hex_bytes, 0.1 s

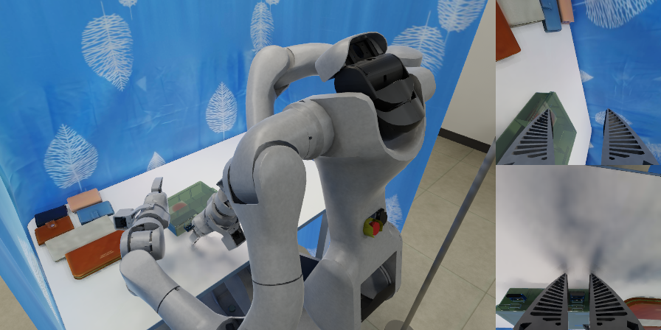R -148 733 689, -39 84 38, -69 0 -72, 38. L -271 653 788, -13 35 93, -5 -94 35, 94. Camera 756, 0 56 83, 100 0 0

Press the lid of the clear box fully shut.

8007FC801800800800B1F800800800800800800354
